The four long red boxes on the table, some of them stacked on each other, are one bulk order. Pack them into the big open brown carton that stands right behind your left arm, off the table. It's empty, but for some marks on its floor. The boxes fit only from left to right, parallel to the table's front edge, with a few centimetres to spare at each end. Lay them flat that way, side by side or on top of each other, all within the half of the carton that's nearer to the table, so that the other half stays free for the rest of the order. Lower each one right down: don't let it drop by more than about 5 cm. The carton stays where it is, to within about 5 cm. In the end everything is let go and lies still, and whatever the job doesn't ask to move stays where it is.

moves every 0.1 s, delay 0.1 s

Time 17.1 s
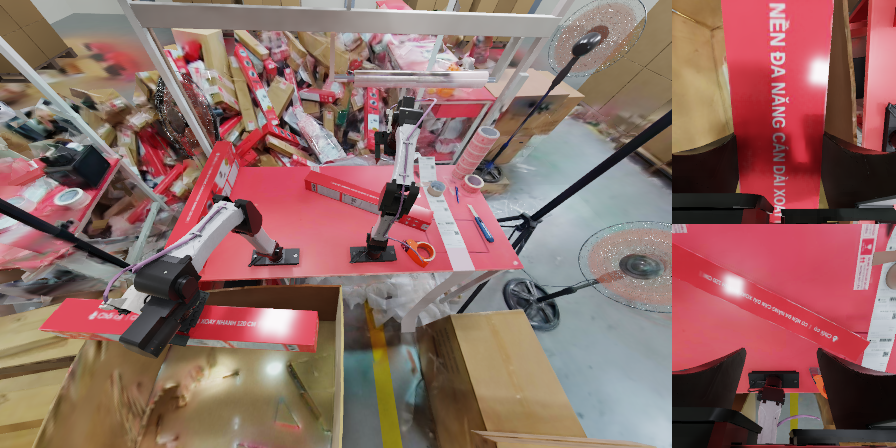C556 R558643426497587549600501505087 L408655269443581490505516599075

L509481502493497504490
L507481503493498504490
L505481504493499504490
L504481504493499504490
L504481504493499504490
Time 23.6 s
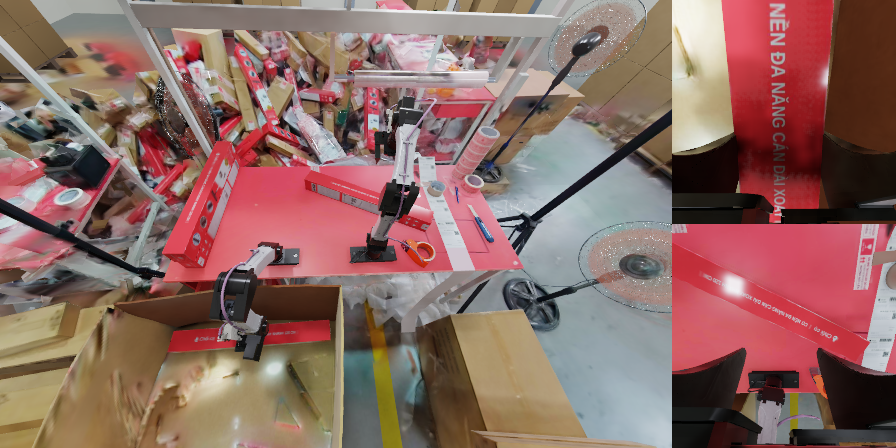C556 R558643426497587549600501505087 L417768273443582497494500600075

L494500501500501503490
L494499501500501503490
L494499501500501503490
L494500502500501503490
L494500502500501503490
L494500502501501503490
L494500503501501503490
L494500503501501503490
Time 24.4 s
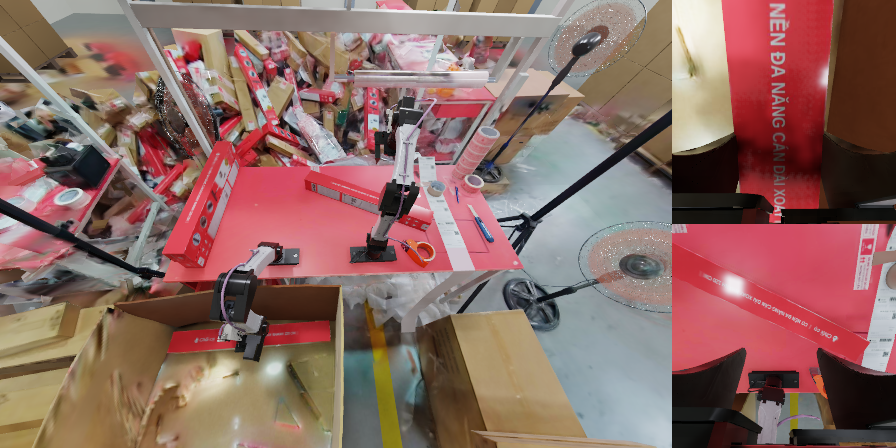C556 R558643426497587549600501505087 L417768273443582496494501600075

L494502501502502503490
L493504499502502503490
L493503499501502503490
L493504502501502503490
L493506505502502503490
L493508506502502503490
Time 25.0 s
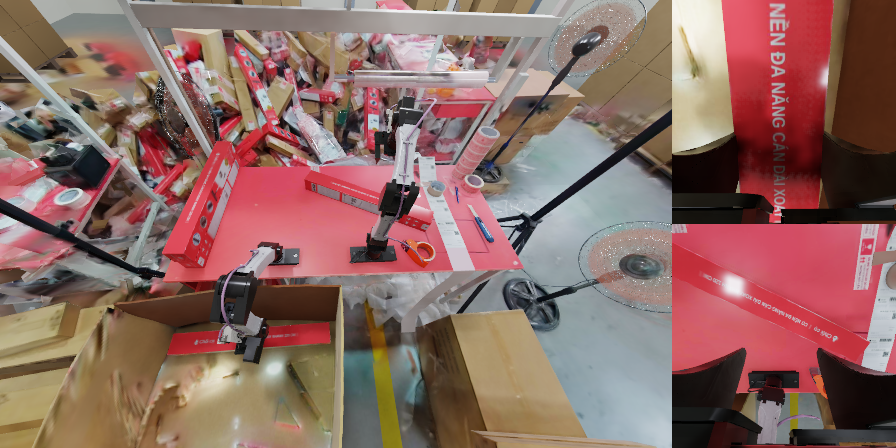C556 R558643426497587549600501505087 L417770271442582496494501600075

L494509505501502503490
L495510504501502502490
L496510504
L496510504
L497512504
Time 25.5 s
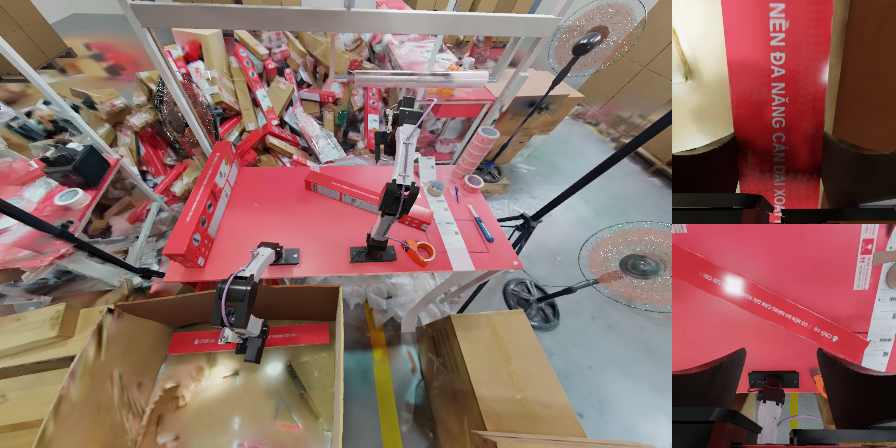C556 R558643426497587549600501505087 L416772272441580497494500600075

L500500500500500500490
hold
L500500501
L500499501
hold
L500499501500500500514
L500499501500500500514
L500499501500500500512
hold
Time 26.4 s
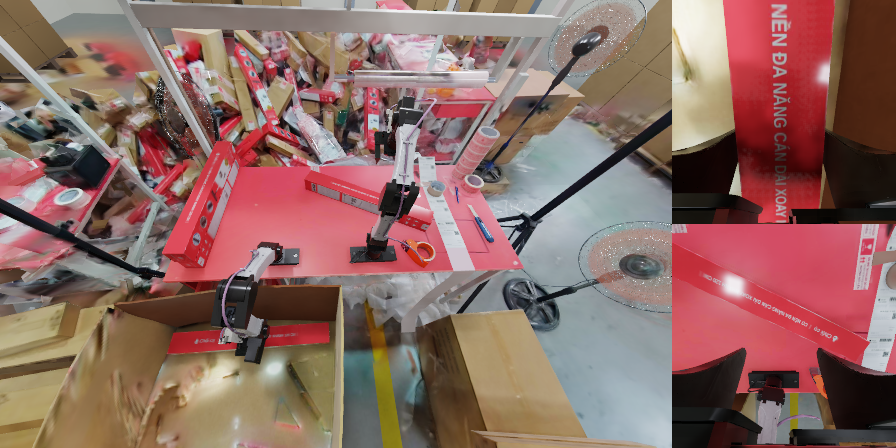C556 R558643426497587549600501505087 L416772272440580497494500600086

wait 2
L501492501
L501484501
L501472502
L501465502
L501459502
L501456502
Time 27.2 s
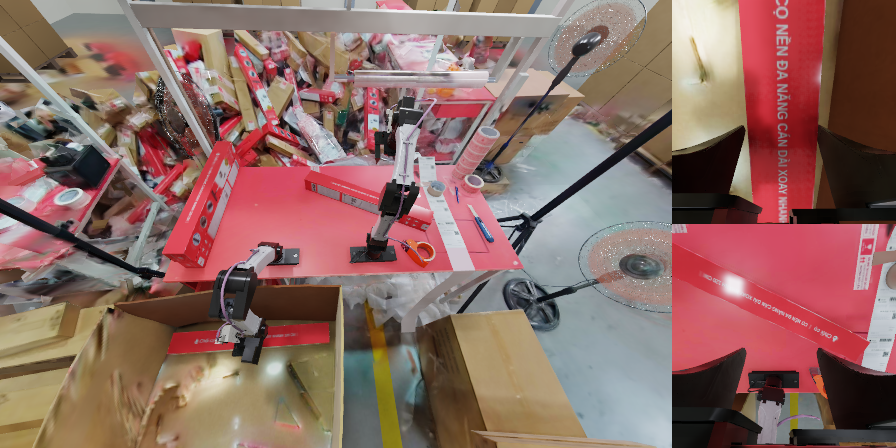C556 R558643426497587549600501505087 L416763271440580496494500600087

L501452503
L501452505
L501451506
L501450506
L501444503
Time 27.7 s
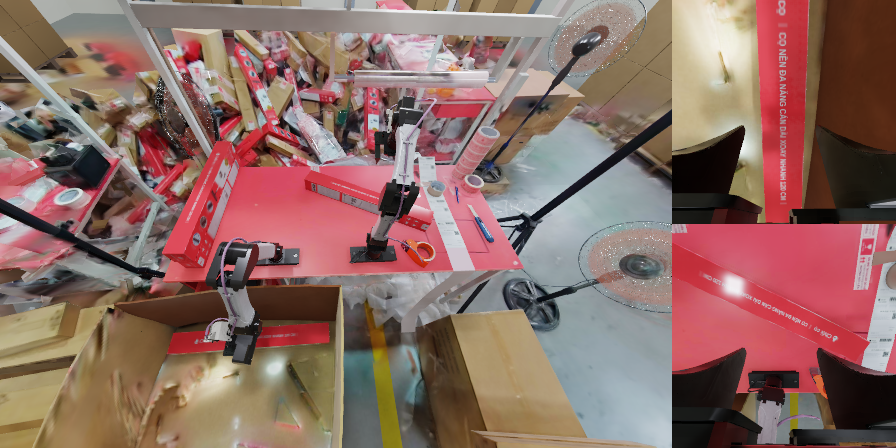C556 R558643426497587549600501505087 L416742271440580497494500600087

L501438498
L500432492496500500500
L500429491496500500500
L500430493497500500500
L500433494497500500500
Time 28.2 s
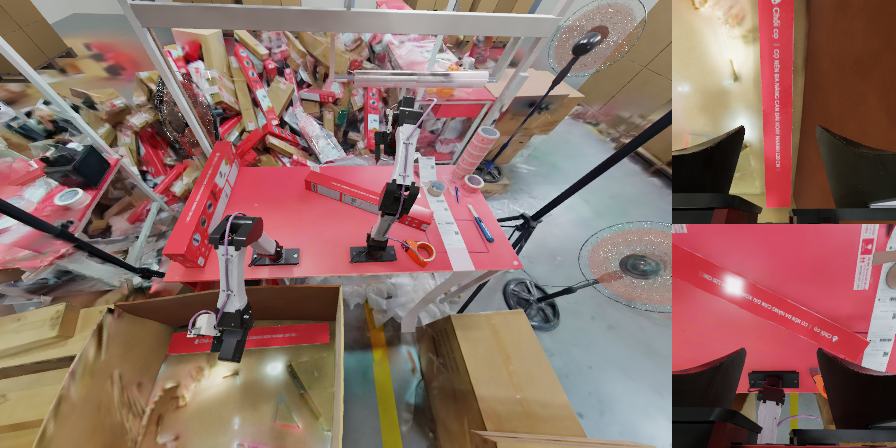C556 R558643426497587549600501505087 L416715273440580498494498600087

L500438495497501500500
L500442495497501500500
L496447496497502500500
L493450498497503499500
L485454501497505499500
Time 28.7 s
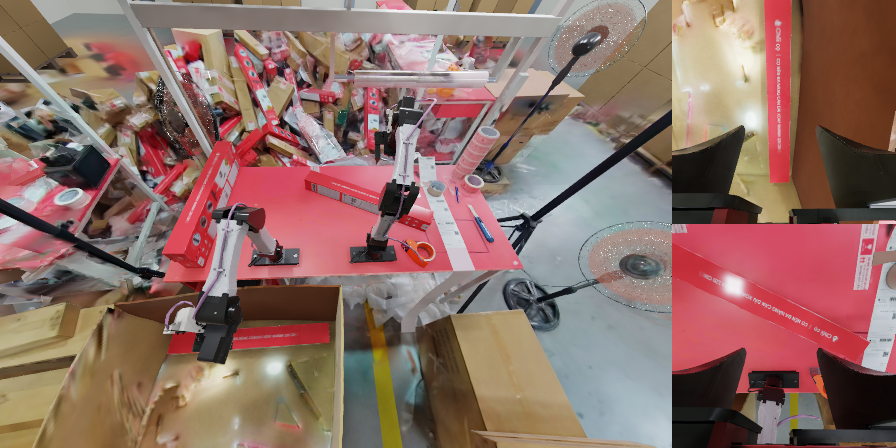C556 R558643426497587549600501505087 L416690272440580498494498600087

L479456503497507499500
L467461509498511498500
L460465513499512497500
L459477517500513496500
L462488518501512495500
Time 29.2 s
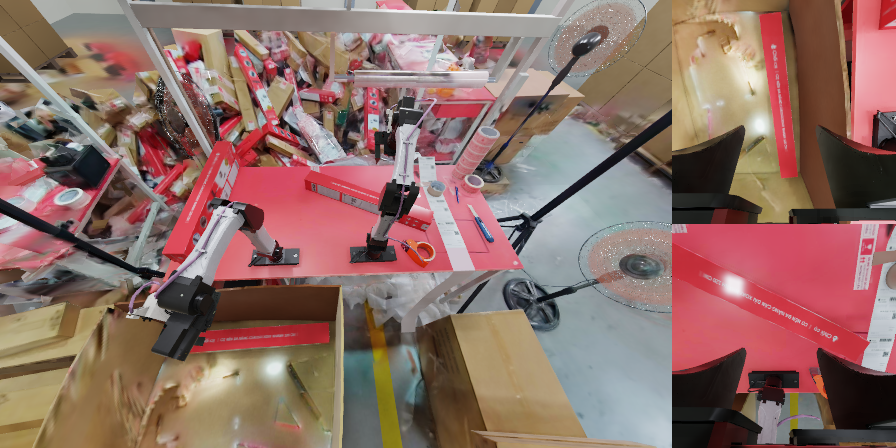C556 R558643426497587549600501505087 L404671275440580502507503600087

L471498515502509494500
L471502516502509494500
L470505518502510493500
L473506517502509493500
L473507519502509493500
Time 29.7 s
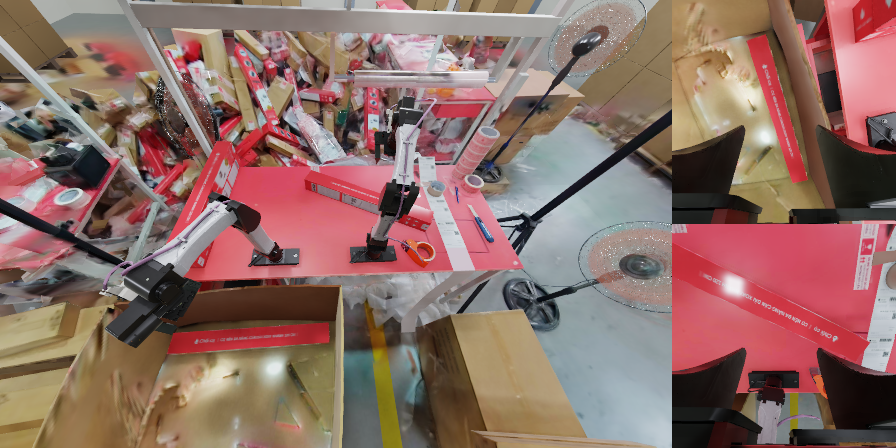C556 R558643426497587549600501505087 L389667283442581511524504597087

L473507522501510493500
L475507520501509494500
L475506522501509494500
L473507523500510494500
L475507522500509494500
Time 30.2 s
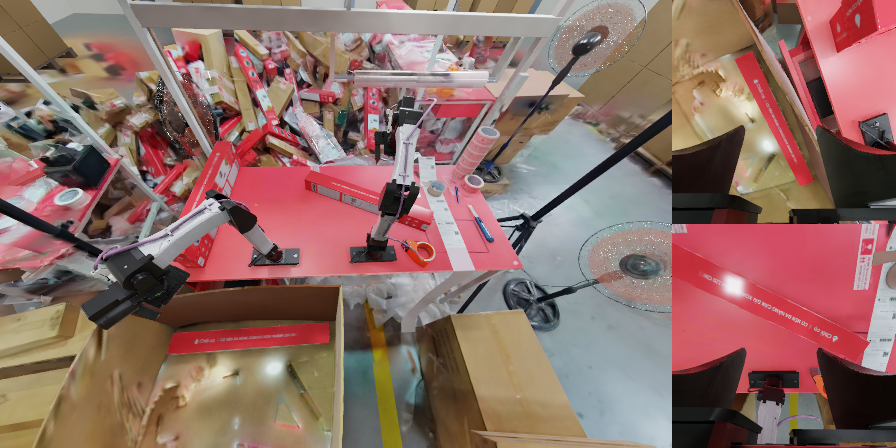C556 R558643426497587549600501505087 L378667293447583519538503593087

L475507523499509494500
L474506524498509494500
L476506522498509495500
L476506523497509495500
L475506525496509495500
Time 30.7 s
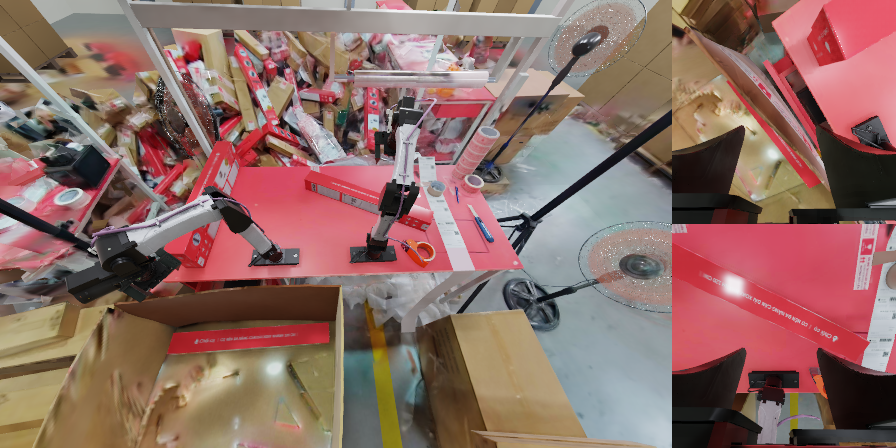C556 R558643426497587549600501505087 L368667304453584526551502586087

L476505524496509496500
L477505526496509496500
L477506527496509496500
L478506526496508496500
L479506528496508496500
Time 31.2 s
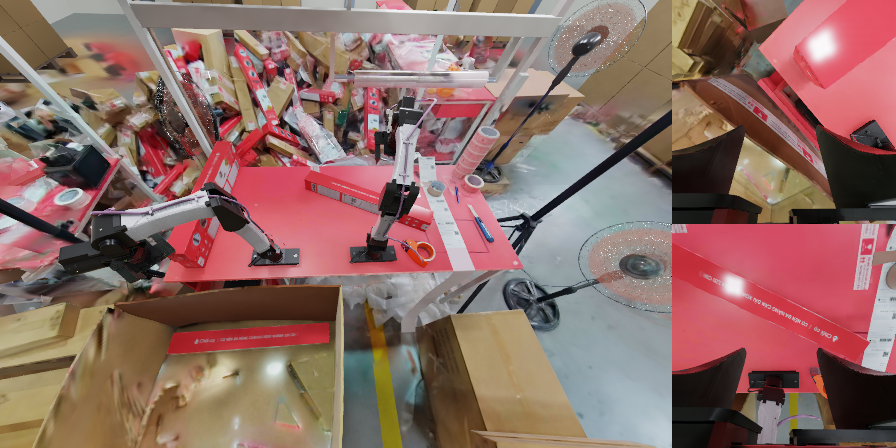C556 R558643426497587549600501505087 L358667317458586530564504577087

L479505530495509497500
L480505529495509497500
L481505531495509498500
L481506532494508498500
L483506531494508498500
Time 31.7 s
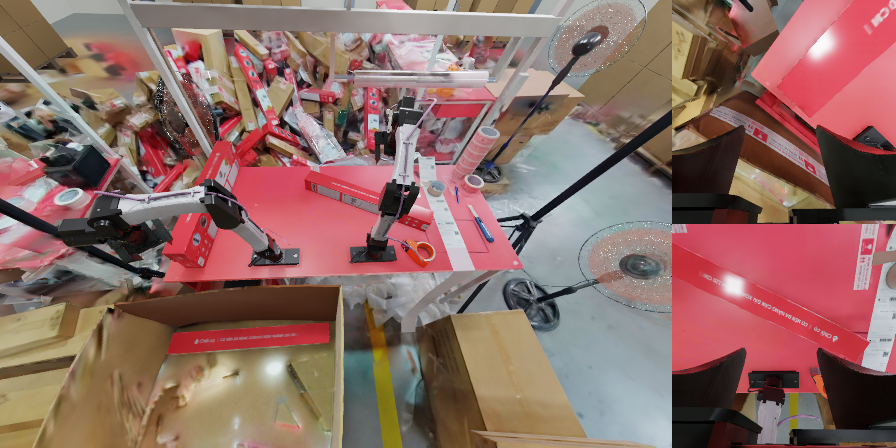C556 R558643426497587549600501505087 L351666331462587532574507567087

L484505532494508498500
L484505533494508498500
L484505533494508498500
L486506535494508499500
L487506536493508499500
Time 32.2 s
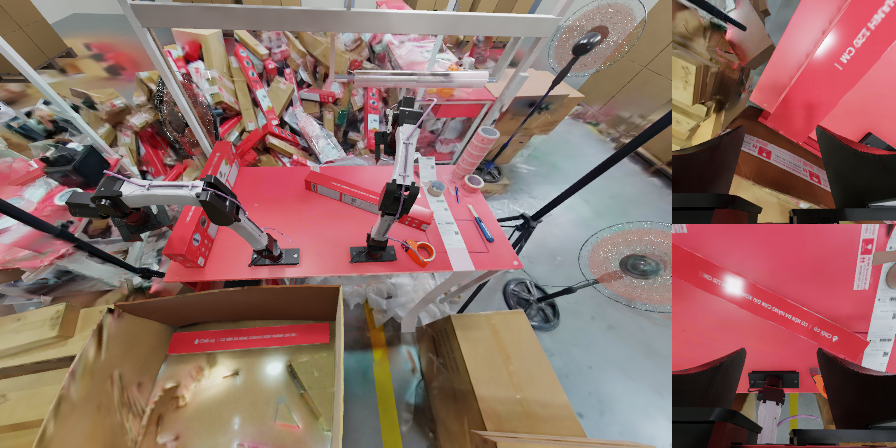C556 R558643426497587549600501505087 L346665347466588534583511555087

L489505536493508500500
L490505537493507500500
L491505538493507500500
L491505538494507500500
L493506539494508500500
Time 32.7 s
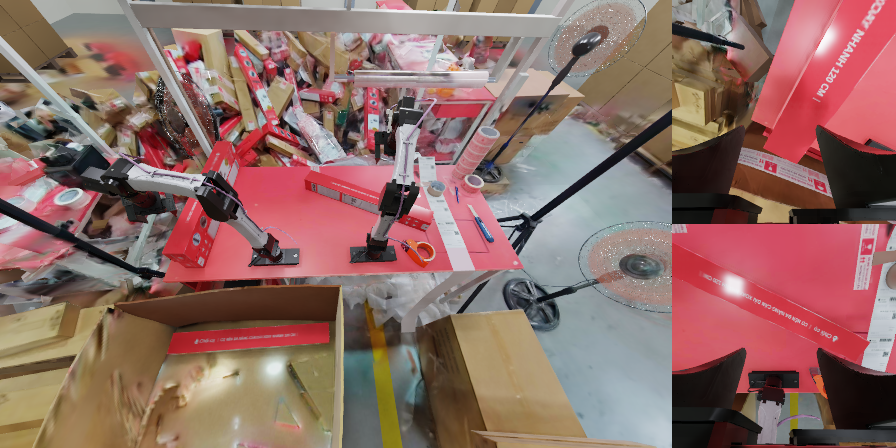C556 R558643426497587549600501505087 L343664364469589534589515542087

L495506539493508501500
L496506540493508501500
L498505541493507501500
L499506540493507502500
L501507541493507502500
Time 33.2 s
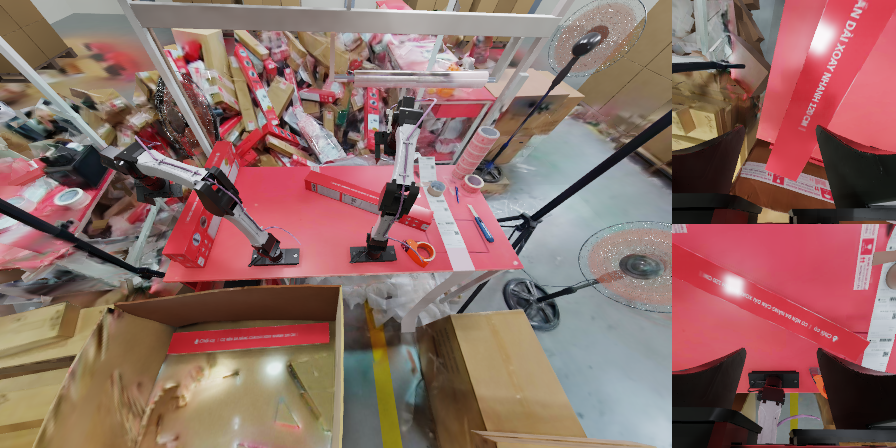C556 R558643426497587549600501505087 L343664382471589535594519529087

L499507527494504501500
L500507527494504501500
L502507530494505502500
L506508539494507502500
L503508530495505501500
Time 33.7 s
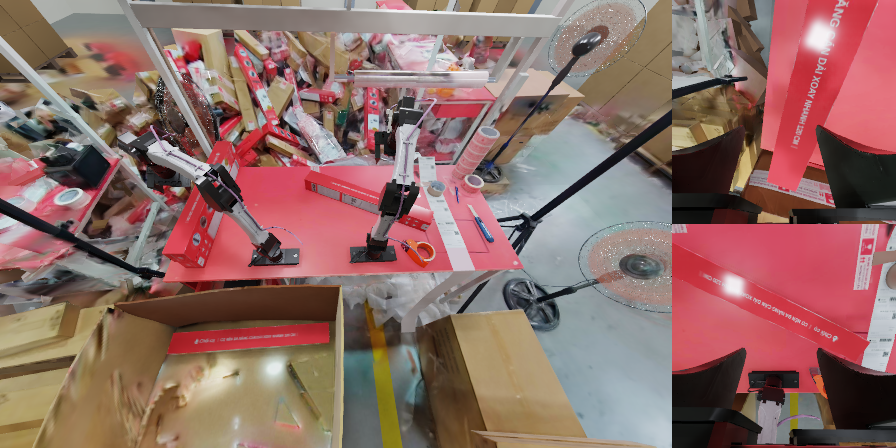C556 R558643426497587549600501505087 L346663396473589536596522518087

L503510529495504502500
L505511531494505503500
L509512537494506503500
L508514531494505501500
L505517524494503501500
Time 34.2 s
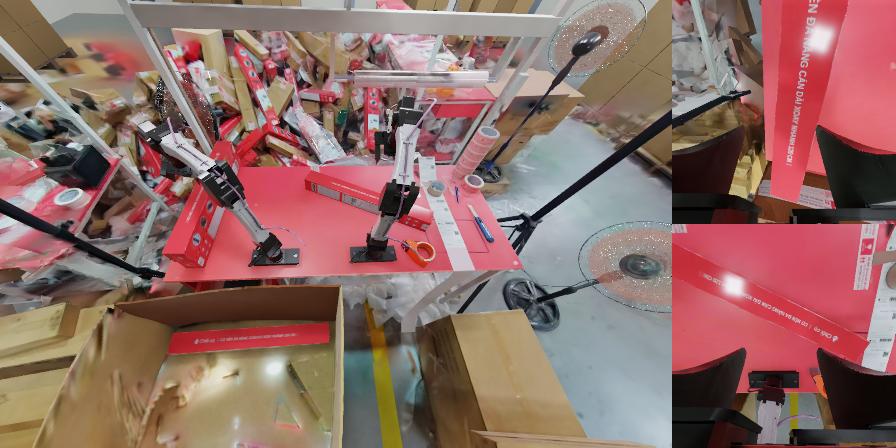C556 R558643426497587549600501505087 L350664410474589537597525507087

L502518519495502502500
L503520517495502502500
L506524513493502500500
L506522509493501500500
L503518506494500500500
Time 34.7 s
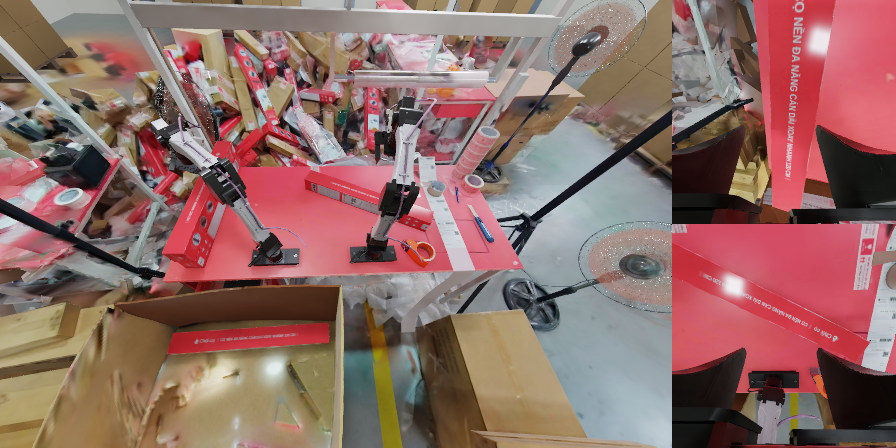C556 R558643426497587549600501505087 L352667418474589538596528502087

L502519501494500500500
L500519500495499500500
L501520498494499499500
L502517498495499500500
L501517499496499500500
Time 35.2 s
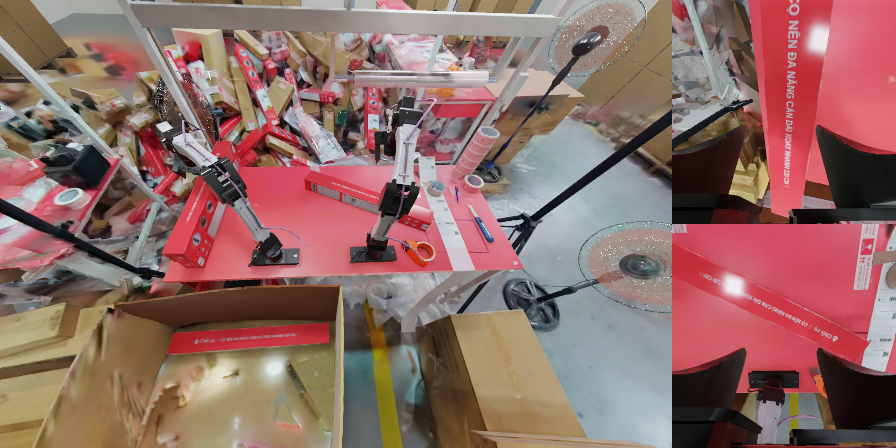C556 R558643426497587549600501505087 L352671420474589537596527501087

L502514498495499500500
L502508498496499501500
L502506498496499501500
L502506498496500501500
L502505498496500501500
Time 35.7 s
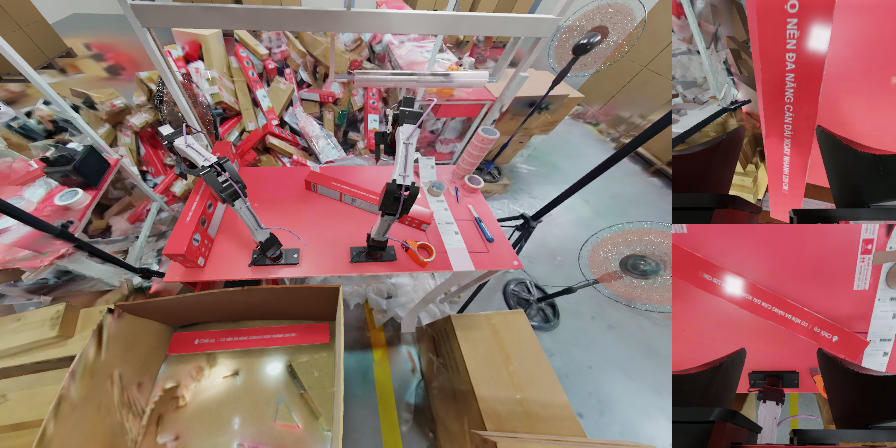C556 R558643426497587549600501505087 L352674420475590536596527501087

L502505498496500501500
L502505498496500501500
L502505498496500501500
L502505498496500501500
L502504499497500501500
L502502499
hold
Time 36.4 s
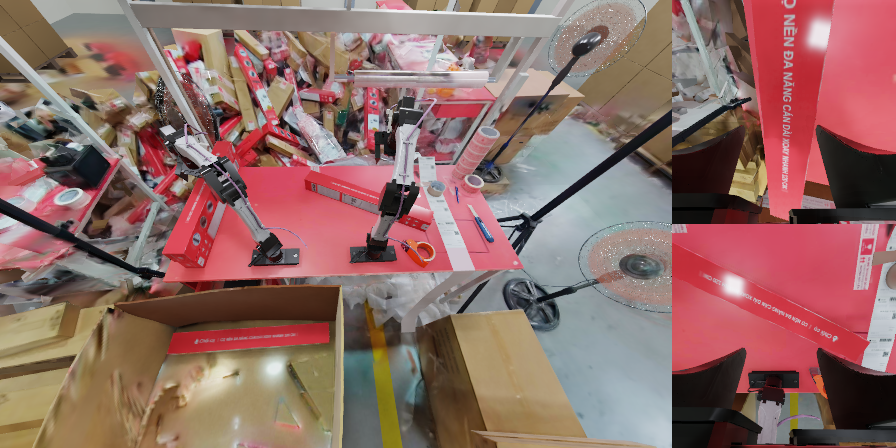C556 R558643426497587549600501505087 L352675419475591534596527501087

hold
hold
hold
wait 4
L502501500
L504503500
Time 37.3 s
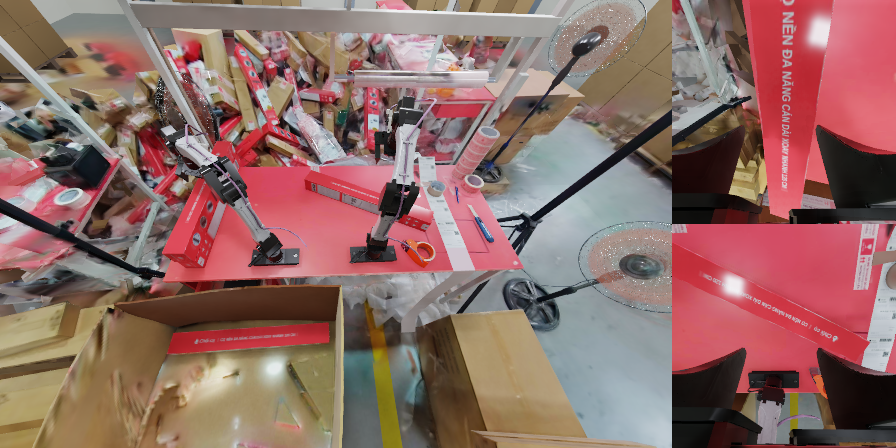C556 R558643426497587549600501505087 L352676419474591533596527500087

L506506499
L506507499
L505506499500500499500
L504506499
L502507500
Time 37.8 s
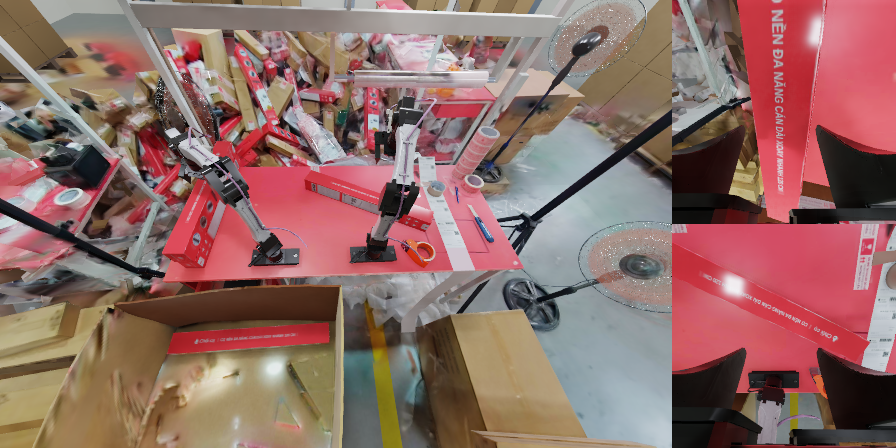C556 R558643426497587549600501505087 L354678419474591533596528500087

L502508500
L502509500
L503509500
L502507500
L499506500
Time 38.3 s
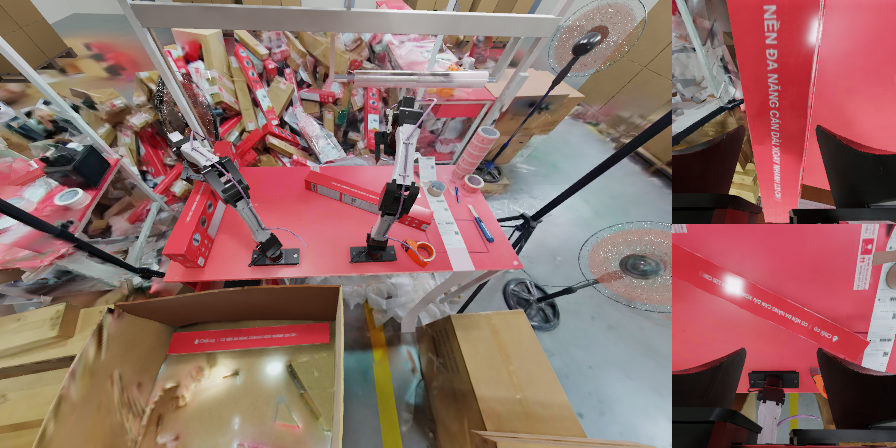C556 R558643426497587549600501505087 L355681419474591533596528499087

L496504500
L493504500
L491506500
L489507500
L488508501
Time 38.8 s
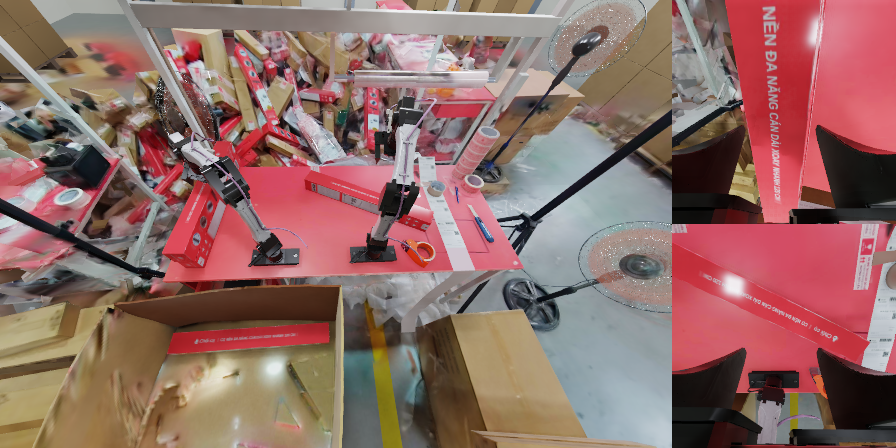C556 R558643426497587549600501505087 L355682419474590534596528500087

L487510501
L488513500500500496500
L489516501500500493500
L490517501500501491500
L493517501500501489500
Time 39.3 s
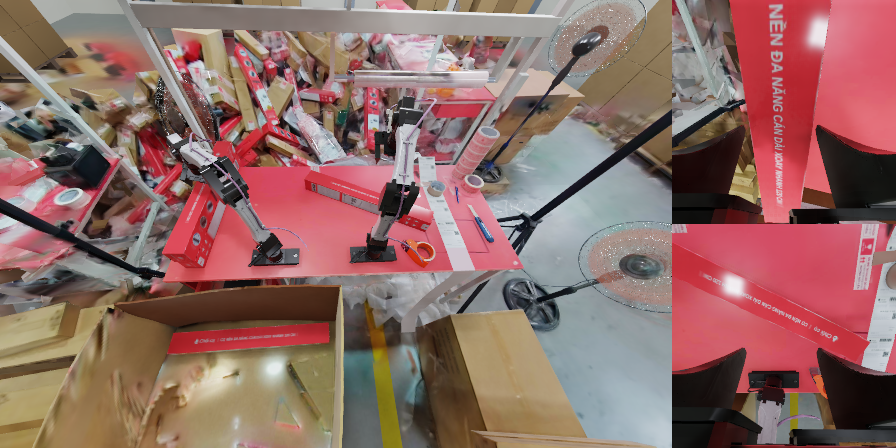C556 R558643426497587549600501505087 L353683419475591534596526500087

L495517502501501488500
L495515503501501489500
L496515503501501490500
L496516503502501490500
L496517502502501489500
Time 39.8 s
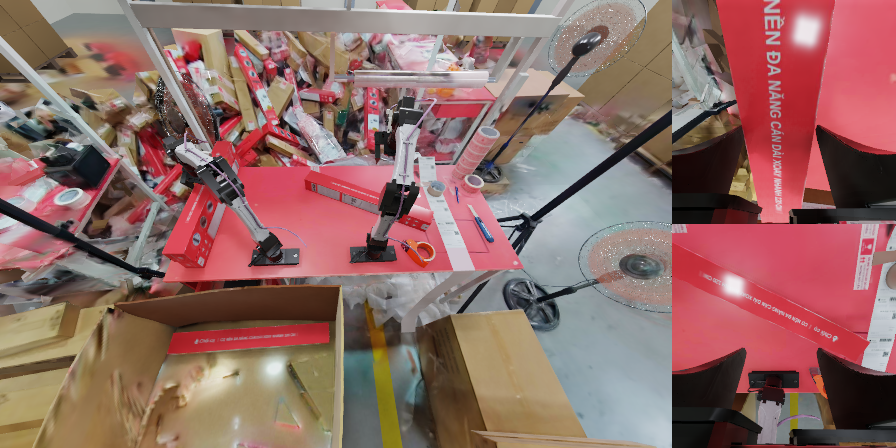C556 R558643426497587549600501505087 L353687419485593533599516500087

L497518502501501488500
L497519502501501488500
L498519503502501489500
L498518503502501490500
L498514502502500492500
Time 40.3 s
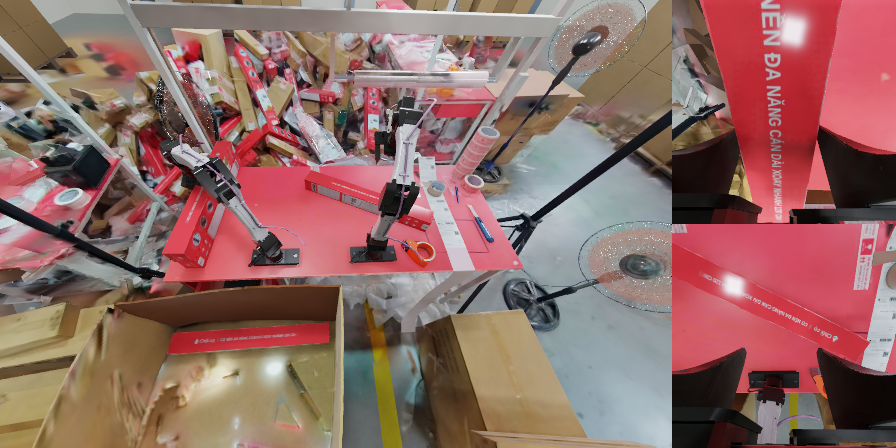C556 R558643426497587549600501505087 L353690419494594533600506500087

L497511502501500494500
L497510502501500495500
L497510501501500495500
L497510501501500495500
L497510501501500495500
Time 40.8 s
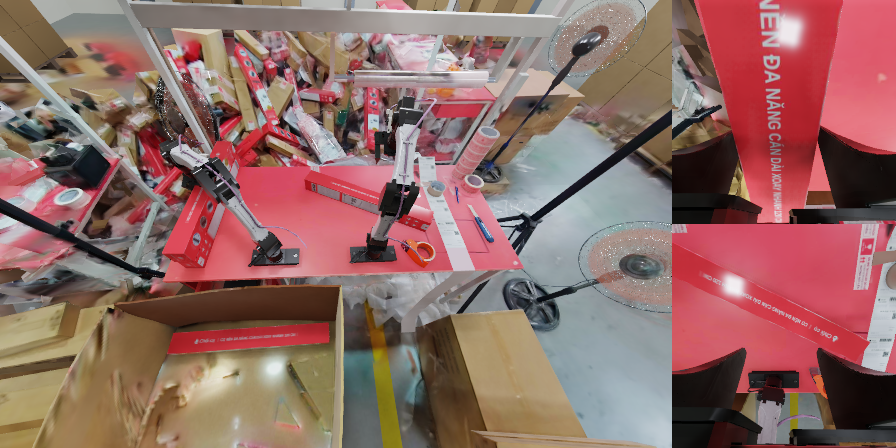C556 R558643426497587549600501505087 L353691419496594533600504500087

L497510501501500495500
L497510501501500495500
L497510501501500495500
L498509500501500496500
L498505500
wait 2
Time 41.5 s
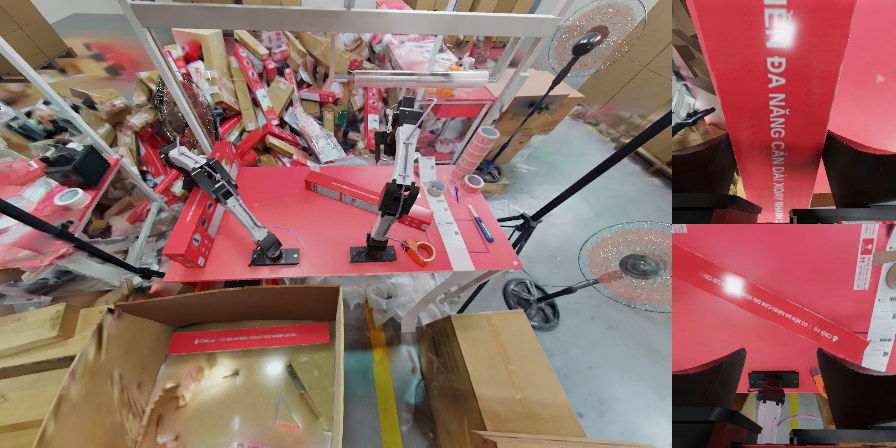C556 R558643426497587549600501505087 L353694419500594534600500500087

hold
hold
hold
hold
hold
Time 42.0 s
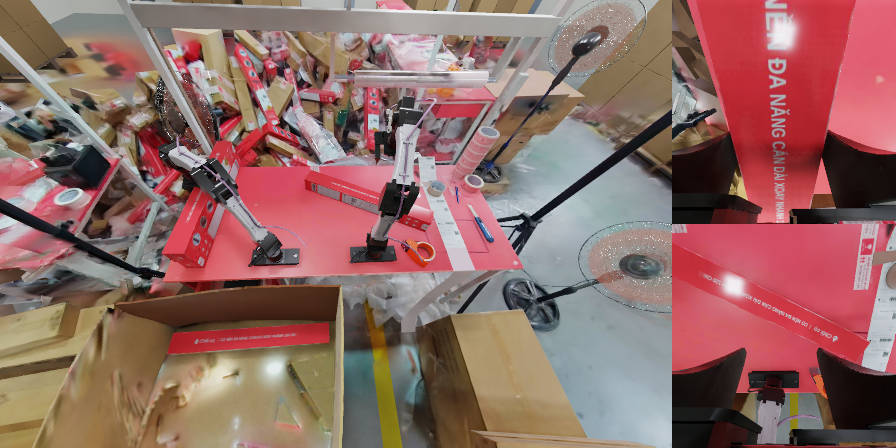C556 R558643426497587549600501505087 L353694420500594535600500500087

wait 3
L500500500500500500460
L500500500500500500460
L500500500500500500460
L500500500500500500460
L500500500500500500460
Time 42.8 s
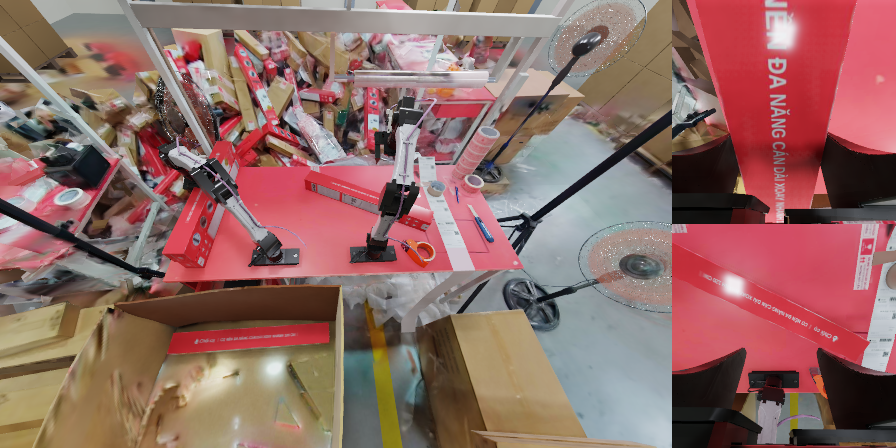C556 R558643426497587549600501505087 L353694420500594535600500500079

L500494500500500502490
L500488499500500503490
L499477498500500506490
L498465497500500509490
L497448497500500514490
L494434497501500519490
L492419492503500523490
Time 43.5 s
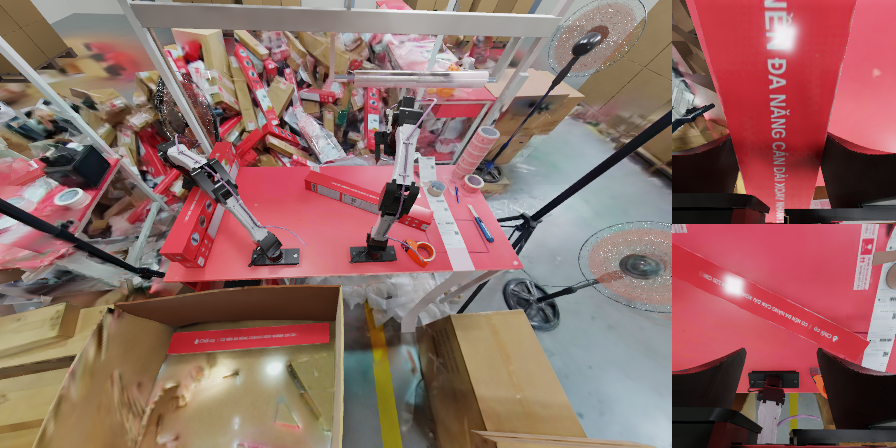C556 R558643426497587549600501505087 L353690417500595531600500501079

L495427495504501520490
L498417491505501522490
L498416476505500522490
L499429478505500519490
L499428466505499519490
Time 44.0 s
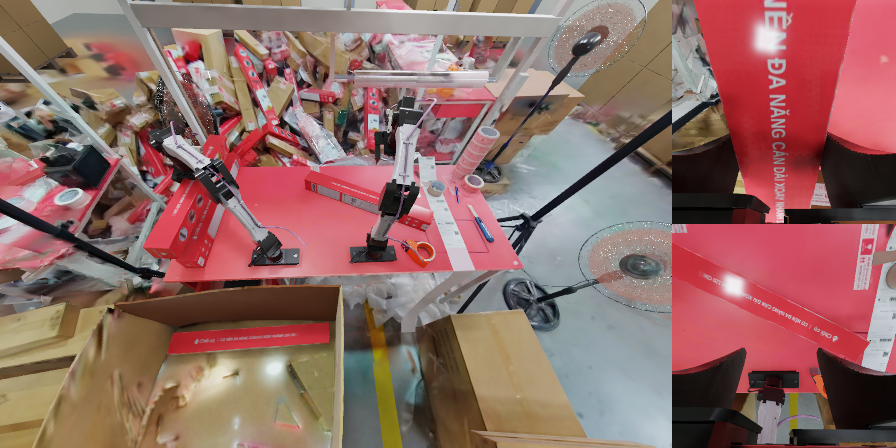C556 R558643426497587549600501505087 L352675413488595529599513500079

L497438458505498516490
L499445450504497514490
L501450450504497513490
L507460464503499511490
L510468466502499508490
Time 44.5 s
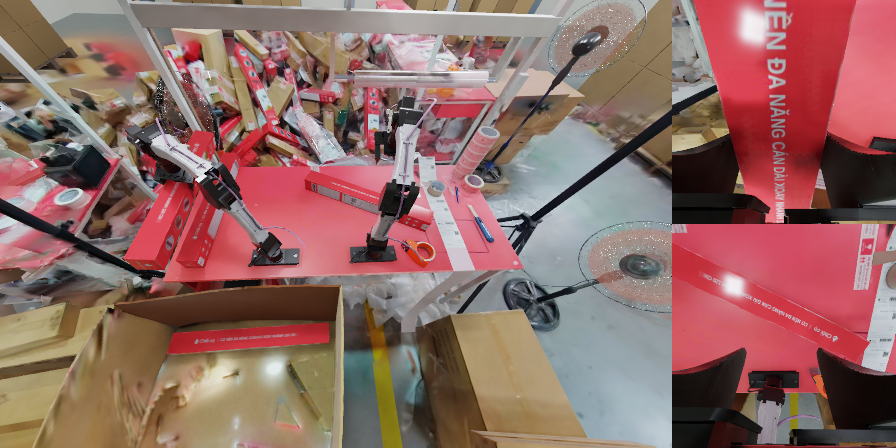C556 R558643426497587549600501505087 L349661396478593530598522505079

L511473464502499507490
L512474457503498506490
L510473465503498508490
L511471466503497508490
L512472465503497508490
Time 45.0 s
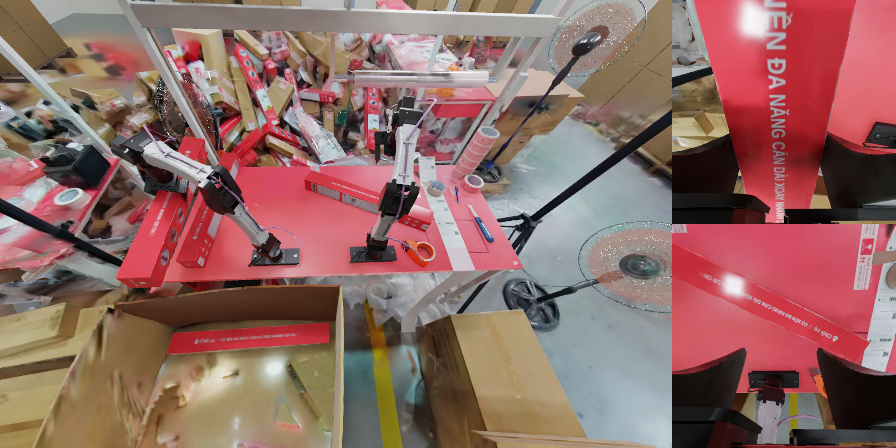C556 R558643426497587549600501505087 L350659381476593528597521511079

L513474461503496507490
L511475456502494507490
L511476457501493508490
L511478462501494508490
L513478463501493507490
